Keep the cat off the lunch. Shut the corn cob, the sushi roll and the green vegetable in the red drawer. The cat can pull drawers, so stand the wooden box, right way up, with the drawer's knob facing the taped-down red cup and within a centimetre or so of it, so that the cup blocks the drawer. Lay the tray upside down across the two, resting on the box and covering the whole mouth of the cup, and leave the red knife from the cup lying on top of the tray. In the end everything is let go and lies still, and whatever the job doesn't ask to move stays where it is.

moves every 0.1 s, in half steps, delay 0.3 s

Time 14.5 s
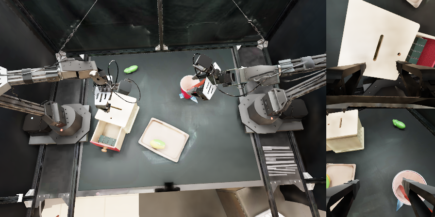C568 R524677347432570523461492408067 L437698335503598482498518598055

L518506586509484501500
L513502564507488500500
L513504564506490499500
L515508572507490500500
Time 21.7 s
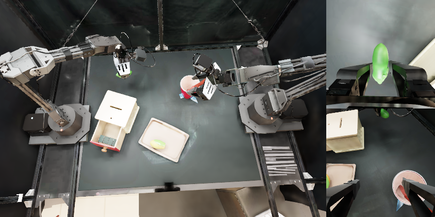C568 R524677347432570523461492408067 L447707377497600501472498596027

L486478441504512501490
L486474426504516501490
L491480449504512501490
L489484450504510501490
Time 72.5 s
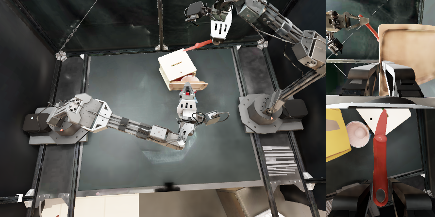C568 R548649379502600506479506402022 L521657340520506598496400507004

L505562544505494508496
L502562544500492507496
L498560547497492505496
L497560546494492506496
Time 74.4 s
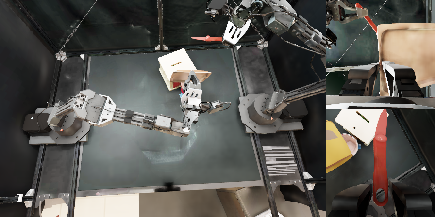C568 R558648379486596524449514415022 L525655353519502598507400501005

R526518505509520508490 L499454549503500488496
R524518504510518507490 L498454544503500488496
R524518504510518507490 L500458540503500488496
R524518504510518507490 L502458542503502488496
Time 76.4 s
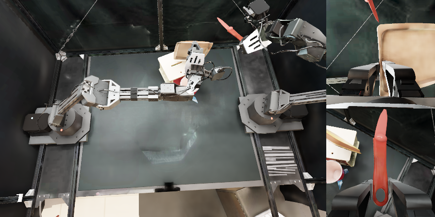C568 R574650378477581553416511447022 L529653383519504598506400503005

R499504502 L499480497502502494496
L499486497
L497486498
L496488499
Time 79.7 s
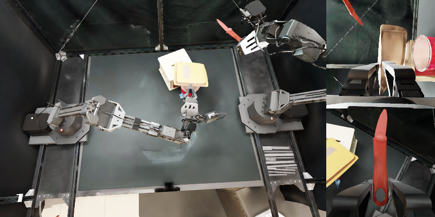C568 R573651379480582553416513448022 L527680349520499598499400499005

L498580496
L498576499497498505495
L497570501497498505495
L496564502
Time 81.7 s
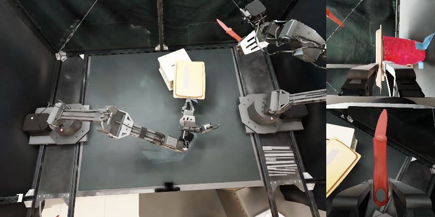C568 R573651379479582553416513448022 L527704346520500598500400500006

L499502504
L499500504
hold
hold
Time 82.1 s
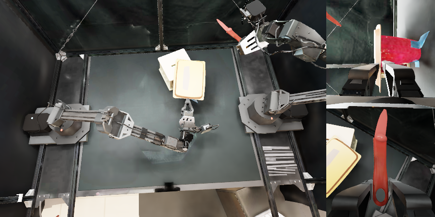C568 R573651379479582553416513448022 L526706346519500598502400500004

hold
hold
hold
hold
hold
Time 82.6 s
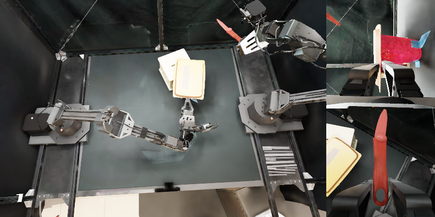C568 R573651379479582553416513448022 L526706347519500598502400500004

hold
R479518491503508502490 L499500497500502500515
R457536482505516503490 L499500497500502500515
R443550470506516502490 L499498497500502500511
R443556470507516500490 L501496498
R445556474509518501490 L501496498
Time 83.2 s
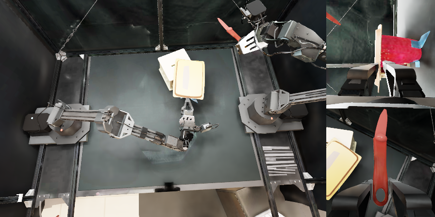C568 R572652378480581555413511453022 L526706347519500598502400500011

R448552473509518501490 L501496498
R446552472509518501490 L496496483
R445554471509520501490 L495494468
R448552473509518501490 L491494458
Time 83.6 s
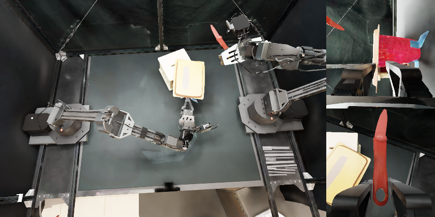C568 R561660373485578560407510464022 L526707347519500598502400500017

R449550472509518501490 L492496450
R446548472509520504490 L492496447
R446542472509520504490 L492494450
R446542472509518504490 L496496466
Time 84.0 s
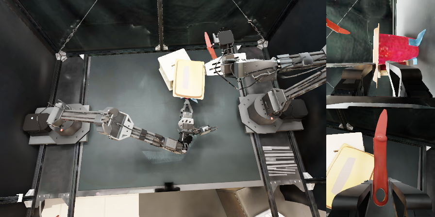C568 R551669368491575566403509477022 L525707343519500598502400500017

R446540472510518507490 L498500484
R451538473508518505490 L501502496
R467522481507512504490
R475516486505510503490
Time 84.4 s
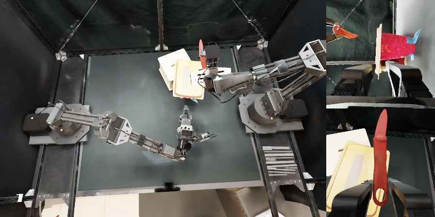C568 R541679363498571570401507491022 L524706336520500598501400500017

R477514487505510503490
R477512487505510503490
R480508487505508503490 L498504499
R484506487505506503490 L500504500
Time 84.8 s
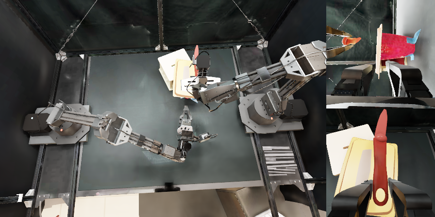C568 R534685360503569572400505500022 L524706336520500598501400500017

R488502490503504502490
R491500492503504502490
R491500492
R491500492502504504490
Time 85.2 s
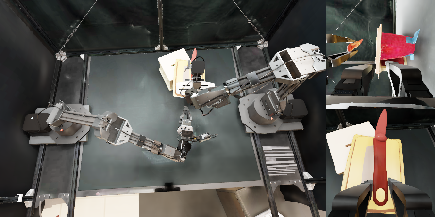C568 R530688358506568573400504505022 L524706336519500598501400500017

R493498493502504504490
R497494493
R501492496
R502488497
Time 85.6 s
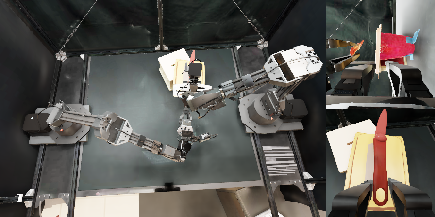C568 R528690357507567574400503507022 L524706336519500598502400500017

R504488498
R504490498
R504490498
R503490499
R503490499
R503492499
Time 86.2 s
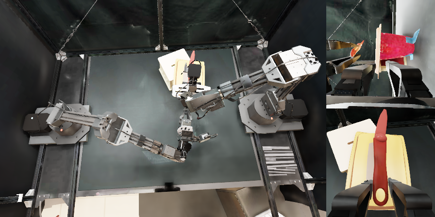C568 R527690357508567574400502508022 L524706336519500598502400500017

R503494499
hold
hold
hold
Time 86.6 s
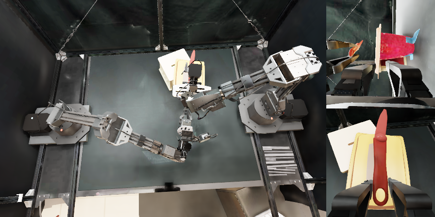C568 R528689357507566574400502508022 L524706336519500598502400500017

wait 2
R500526500
R499552502500502500490
R499558502
R501556503
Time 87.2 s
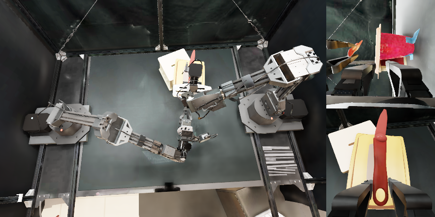C568 R528689357507567574400501508022 L524706336519500598502400500017

R501544506501502496490
R501536506502502494490
R503526507
R503518507
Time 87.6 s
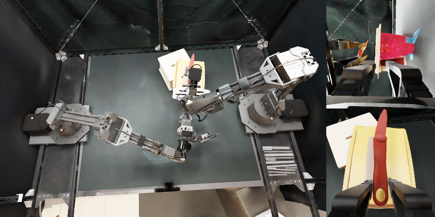C568 R527696356506567574400499508022 L524706336519500598502400500017

R503514507
R504512505
R504510505499502497518
R504512505499502497518
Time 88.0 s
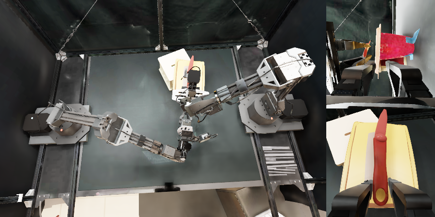C568 R527699356506567574400500508022 L524706336519500598502400500017

R503510507501502498514
R501506503
R502470501
R500434500
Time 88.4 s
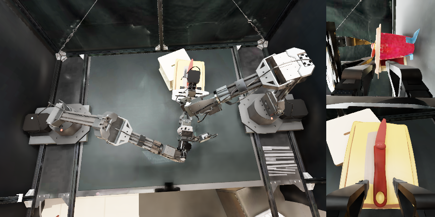C568 R527699357507566574400501509038 L524706336519500598502400500017

R497406498
R494392498
R494392498
R495392497
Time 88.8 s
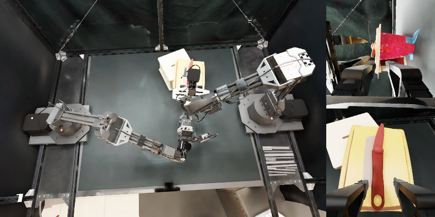C568 R528695357509565575400503509039 L524706336519500598502400500017

R496426495
R496456495
R494478494
R494482494
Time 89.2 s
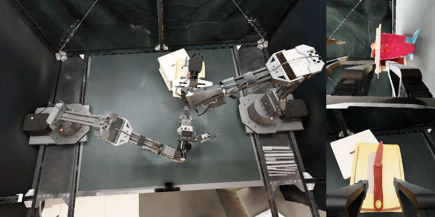C568 R528679358510565575401503510039 L524706336519500598502400500017

R494484494
R494484494
R496488495
R498492496
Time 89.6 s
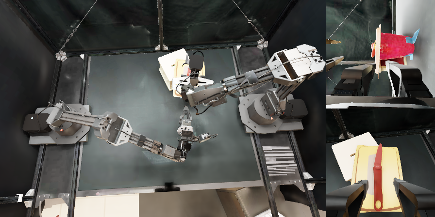C568 R528677358510566575401503511039 L524706336519500598502400500017

R498496499
hold
hold
hold
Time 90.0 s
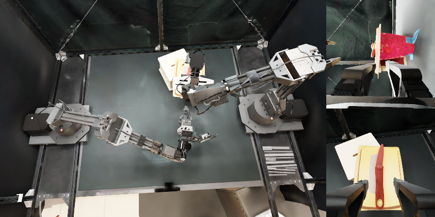C568 R527675357508566575400501510039 L524706336519500598502400500017

hold
hold
hold
hold
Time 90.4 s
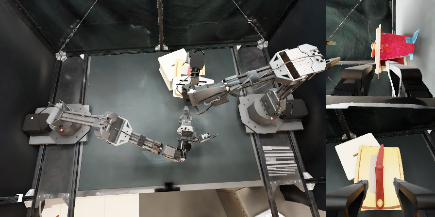C568 R527675357508566575400501510039 L524706336519500598502400500017

hold
hold
hold
hold
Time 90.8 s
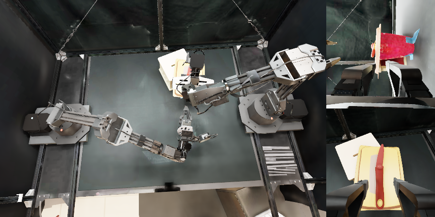C568 R527675357508566575400501510039 L524706336519500598502400500017

hold
hold
hold
hold
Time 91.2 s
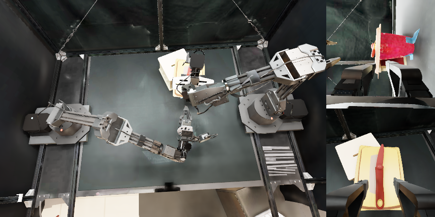C568 R527675357508566575400501510039 L524706336519500598502400500017

done
